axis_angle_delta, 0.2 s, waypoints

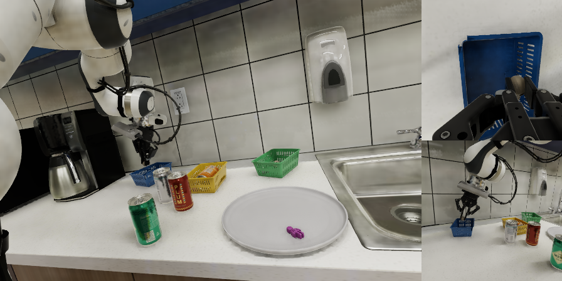R 714 317 93, 11 32 -94, 32 89 34, 19. Camera -39 -269 287, 92 34 -17, 31 -93 -20

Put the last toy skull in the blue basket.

position: 1.8 -0.1 -1.5; rotation: 0.59 -0.77 -0.25 0.4; gripper: 0.0
